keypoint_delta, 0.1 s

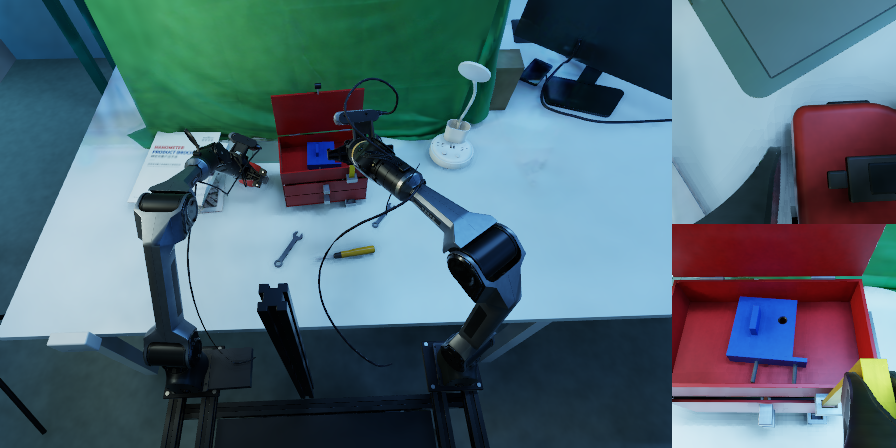R 48 664 634, -11 66 75, 99 1 13, 14. L -250 884 741, 25 85 46, 87 1 -49, 89. Camera 914, 0 84 54, 100 0 0

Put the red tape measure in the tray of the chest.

R499504500514501500486500497 L497501501463499521535499479
